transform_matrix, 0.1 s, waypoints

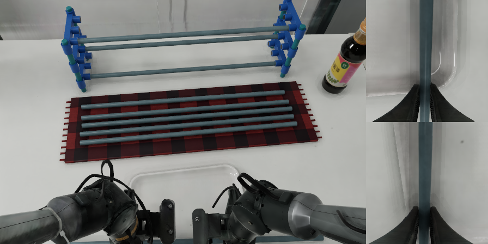R 160 -100 28, 0 5 -100, 100 0 0, 12. L 159 101 33, -1 -3 -100, -100 0 1, 12. Camera 11 12 717, 54 -3 -84, -3 -100 1
right matrix: -0.004 1.000 -0.003 0.160 0.999 0.004 0.047 -0.100 0.047 -0.002 -0.999 0.028; gripper: 0.012
left matrix: 0.004 -1.000 -0.015 0.159 -0.999 -0.003 -0.034 0.101 0.034 0.015 -0.999 0.033; gripper: 0.012

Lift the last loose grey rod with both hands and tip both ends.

right matrix: 0.008 0.986 0.167 0.211 0.994 -0.026 0.108 -0.081 0.111 0.166 -0.980 0.095; gripper: 0.000
left matrix: -0.023 -0.988 0.154 0.215 -0.999 0.026 0.020 0.118 -0.023 -0.154 -0.988 0.111; gripper: 0.000
